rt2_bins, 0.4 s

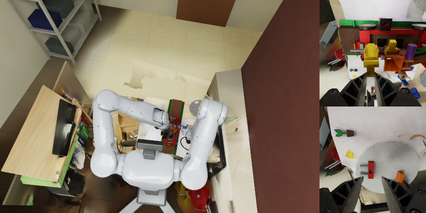R 239 -304 69, -1 -26 -97, 98 -19 4, 29. L 288 -103 167, -3 -34 -94, 100 -8 0, 11. Camera -155 -47 1355, 48 3 -88, 10 -99 2

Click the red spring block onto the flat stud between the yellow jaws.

0 125 122 126 128 128 128 164 125 115 118 128 128 128 255
